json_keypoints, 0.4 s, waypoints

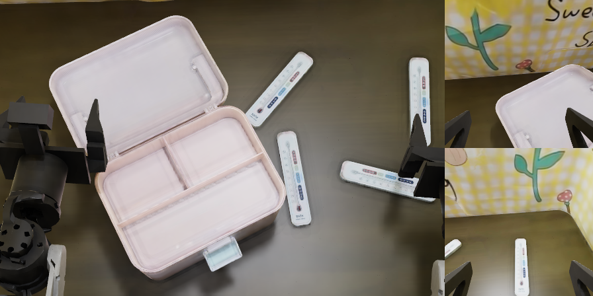R 454 -254 185, 94 -2 -35, -2 -100 0, 89. L 448 242 200, 94 -1 -35, -2 -100 -1, 89. Camera 159 23 1048, 28 1 -96, 5 -100 0
{"right": {"points": [341.5, -251.3, 227.0, 455.0, -199.1, 184.7, 452.5, -308.5, 184.4]}, "left": {"points": [335.9, 243.0, 242.3, 447.2, 186.9, 199.3, 449.0, 296.3, 200.4]}}

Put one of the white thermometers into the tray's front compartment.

{"right": {"points": [349.1, -229.1, 217.7, 453.2, -177.0, 165.2, 460.6, -263.9, 166.0]}}
